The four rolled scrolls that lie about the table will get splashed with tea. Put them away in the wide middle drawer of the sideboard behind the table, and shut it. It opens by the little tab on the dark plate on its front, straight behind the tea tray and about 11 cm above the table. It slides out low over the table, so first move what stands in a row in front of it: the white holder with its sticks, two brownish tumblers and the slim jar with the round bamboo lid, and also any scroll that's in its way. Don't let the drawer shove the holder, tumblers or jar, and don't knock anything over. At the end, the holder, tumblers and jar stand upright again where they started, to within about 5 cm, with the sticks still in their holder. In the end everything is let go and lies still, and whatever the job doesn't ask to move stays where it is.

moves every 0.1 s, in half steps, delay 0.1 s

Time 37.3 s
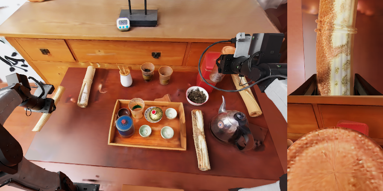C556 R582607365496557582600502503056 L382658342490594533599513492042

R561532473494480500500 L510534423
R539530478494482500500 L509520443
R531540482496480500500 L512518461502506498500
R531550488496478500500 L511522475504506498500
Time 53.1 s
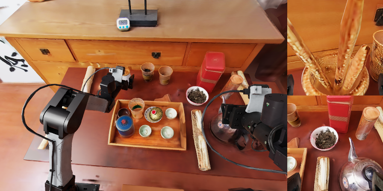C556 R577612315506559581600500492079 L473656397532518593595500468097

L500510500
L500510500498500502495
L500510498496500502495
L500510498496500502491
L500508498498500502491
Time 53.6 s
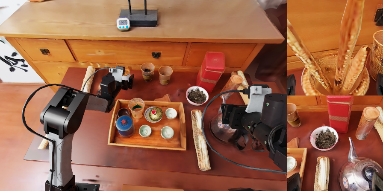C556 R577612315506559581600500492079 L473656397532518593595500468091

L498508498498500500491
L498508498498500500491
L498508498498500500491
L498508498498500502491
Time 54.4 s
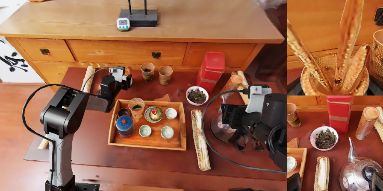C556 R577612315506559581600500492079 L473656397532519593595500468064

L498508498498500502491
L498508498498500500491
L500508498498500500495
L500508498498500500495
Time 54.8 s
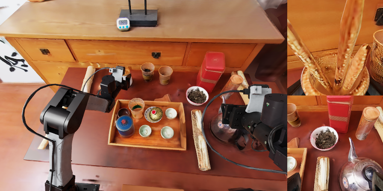C556 R577612315506559581600500492079 L473656397531519593595500468058

L498498500498500500495
L500488498498500502506
L500486500
L498486498
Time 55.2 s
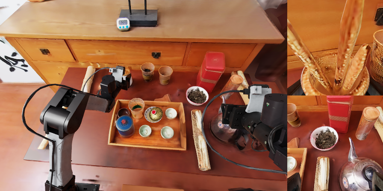C556 R577612315506559581600500492079 L473656397531519593595500468058

L498488496
L498488496
L498488496
L498488496
L498488496
L498488496
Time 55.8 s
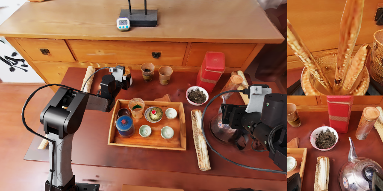C556 R577612315506559581600500492079 L473656397531520593595500468058

L498488498
L500488498
L500490498
L500490498
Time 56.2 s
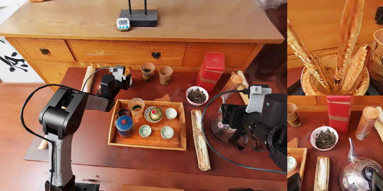C556 R577612315506559581600500492079 L473656397531521593595500468058

L500490498
L498490498
L500490498
L500490498
L498490498
L500490498
L500490498
L498490498
L498490498
L500490498
L500490498
L498490498
L498490498
L498470498
L498450498
L496422492
L491394490508500498500
L479362475514502495500
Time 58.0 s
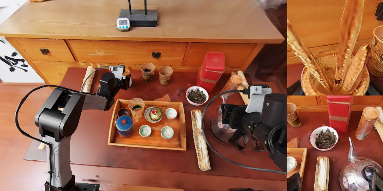C556 R577612315506559581600500492079 L472655396531527591595500468058

L468340464518502493500
L457360450516504495500
L447392445516504495500
L441426441512504497500
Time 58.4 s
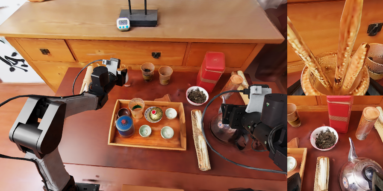C556 R577612315506559581600500492079 L470639390531525592595499468058

L460456460508504498500
L464468458508506498500
L459474450508508498500
L447476437510508497500
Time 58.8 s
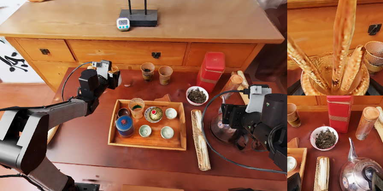C556 R577612315506559581600500492079 L461635380531526592595499468058

L460466456514506497500
L464470456514508497500
L463484452514510497500
L451496440512508497500
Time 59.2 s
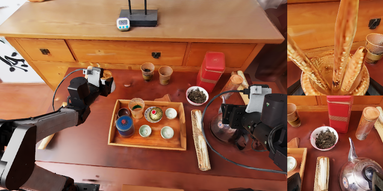C556 R577612315506559581600500492079 L453636371532525592595499468058

L464490458510508497500
L470496457510510497500
L470502453512510497500
L461516444510510497500
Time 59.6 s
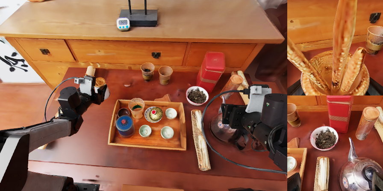C556 R577612315506559581600500492079 L447639364532524591594498467058

L472510459508508500500
L480518467510510499500
L484520471512510499500
L483532475506508500500
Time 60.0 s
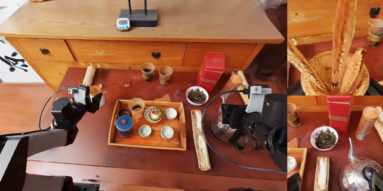C556 R577612315506559581600500492079 L440643356534520592594499466058

L489554481498508500500
L495546486500508500500
L498538492502506500500
L500534492
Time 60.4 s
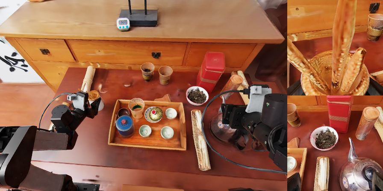C556 R577612315506559581600500492079 L438650353535520592594499465058

L498526496
L498524496
L498514498
L498514498
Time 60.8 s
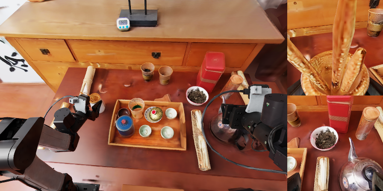C556 R577612315506559581600500492079 L439655352535520591593499464058

L498514498
L498514496
L498510496
L498508496
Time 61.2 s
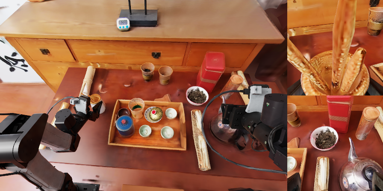C556 R577612315506559581600500492079 L439656352535519592593499464058

L496508496
L496508496
L496508496500504500540
L498506496500504500540
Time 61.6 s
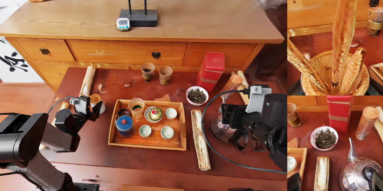C556 R577612315506559581600500492079 L438656352535519592593499464067

L498508496500504500521
L498508496
L498508496
L498510496
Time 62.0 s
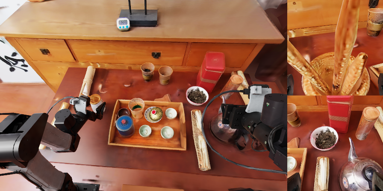C556 R577612315506559581600500492079 L439656352536518592593499464097

L494510496
L490510497
L492510496
L496510496
L498510496
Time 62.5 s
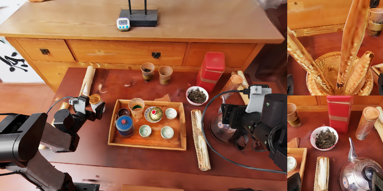C556 R577612315506559581600500492079 L438656352536518592593499464097

L498510496
L498510496
L498510496
L496510496
L496510496
L498510496
L498510496
L498510496
L498510496
L498510496
L498512496
L500508496
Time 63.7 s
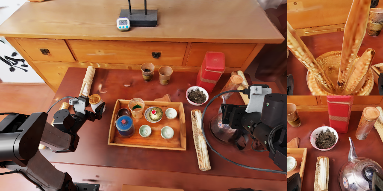C556 R577612315506559581600500492079 L437656352536518591593499463097

L500506498
L500504498
L500504498
hold
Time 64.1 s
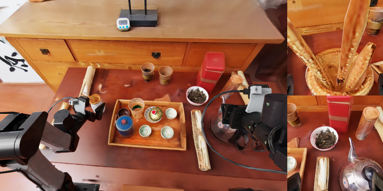C556 R577612315506559581600500492079 L438657352537518591593499462097

hold
hold
hold
L498504498
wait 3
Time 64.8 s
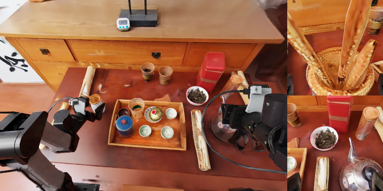C556 R577612315506559581600500492079 L437657352537519591593499462097

hold
L493482488
L489462479
L482424467
L482388463510502501500
L486380463512502501500
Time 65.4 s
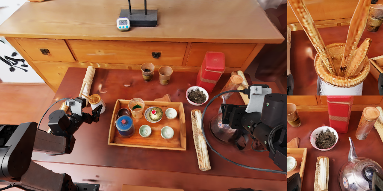C556 R577612315506559581600500492079 L435654347536524590593496464097

L492380466512504503500
L507384484508508508500
L516370503510510509500
L534370532513512513500
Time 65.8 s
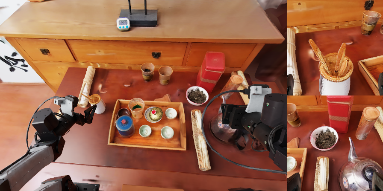C556 R577612315506559581600500492079 L433643341537528589593494463097

L550390547509512516500
L561414557503512516500
L557438563501510516500
L558452567501508516500
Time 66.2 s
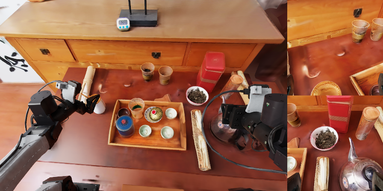C556 R577612315506559581600500492079 L442628347544531584589499454097

L560462567499508514500
L545466552501504512500
L545470552503504510500
L551474555503504510500
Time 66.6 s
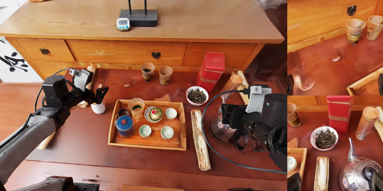C556 R577612315506559581600500492079 L450627356547538580586502449097

L563480565499508510500
L549480548500504508500
L549482548502506506500
L555486551502506506500
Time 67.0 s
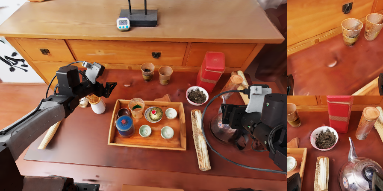C556 R577612315506559581600500492079 L459629364549543575583503444097

L567494561498510506500
L552494545500506504500
L552492545502506504500
L559492551502508504500
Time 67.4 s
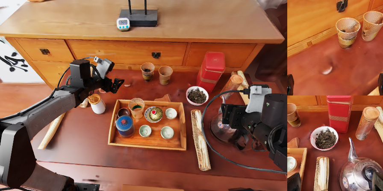C556 R577612315506559581600500492079 L466632372552547571580502440097

L571498558500512504500
L554500543500508502500
L556500541500508502500
L562498545500510502500
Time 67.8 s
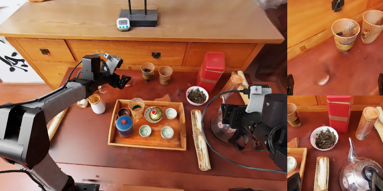C556 R577612315506559581600500492079 L474637379554551567577502436097

L575504554500514500500
L560502539500512500500
L558502533500512500500
L560496531500512498500
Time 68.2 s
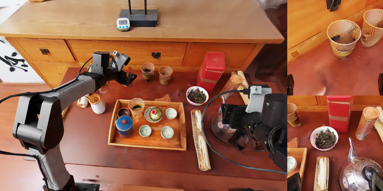C556 R577612315506559581600500492079 L481642387556554563574501433097

L564492533502512498500
L559496525502512498500
L551494521502510498500
L541488514502508498500
